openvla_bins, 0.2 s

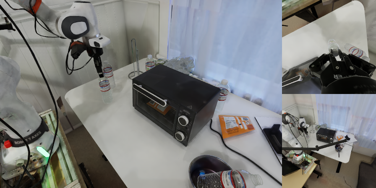R -218 -109 860, 6 78 62, -27 -59 76, 29. Camera 632, -6 -78 -62

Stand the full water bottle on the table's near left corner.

128 128 128 128 128 128 0
